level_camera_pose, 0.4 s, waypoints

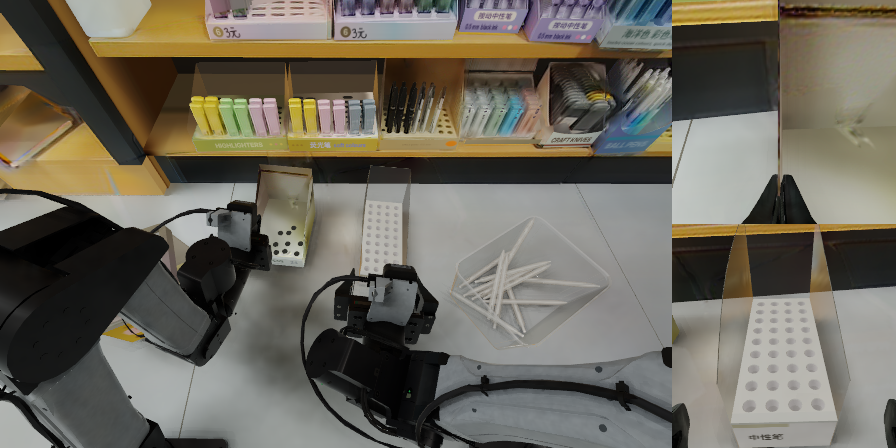R 78 489 221, 12 27 95, 99 -1 -12, 98. L -151 518 355, 15 22 96, 99 0 -15, 2. Camera 581, 0 83 56, 100 0 0
R519622305512527595599499488098 L462629339515522596599500485002

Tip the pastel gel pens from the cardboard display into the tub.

R520622305512527596599499488098 L462629339516521596599500484026
